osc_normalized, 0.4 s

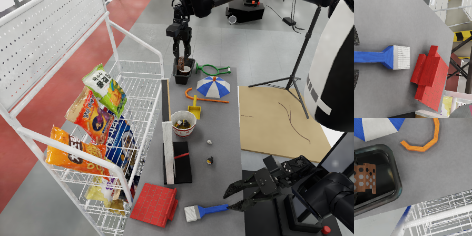R 545 -445 148, 0 1 -100, 96 -29 0, 33. L 311 254 46, 78 25 -58, 30 -95 0, 35. Camera 433 588 763, 9 -69 -71, -99 -13 -1

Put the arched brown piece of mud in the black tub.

[0.005, -0.011, -0.168, 0.000, 0.000, 0.000, 1.00, 0.000, 0.000, 0.000, 0.000, 0.000, 0.000, 0.28]
